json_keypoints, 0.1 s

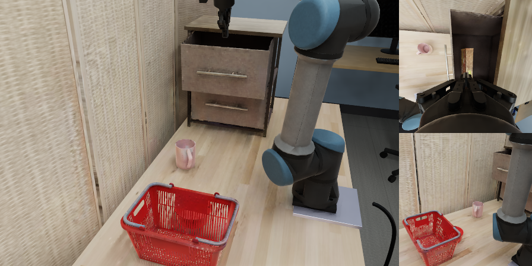R 398 -285 485, 0 -30 -96, 1 -96 30, 1. Camera 95 1011 752, 26 -85 -46, -95 -30 0
{"arm": {"points": [398.8, -249.2, 599.4, 398.4, -274.5, 481.6, 398.6, -294.9, 487.9]}}

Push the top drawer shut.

{"arm": {"points": [396.4, -155.1, 557.1, 397.7, -218.9, 455.0, 398.0, -235.1, 467.1]}}
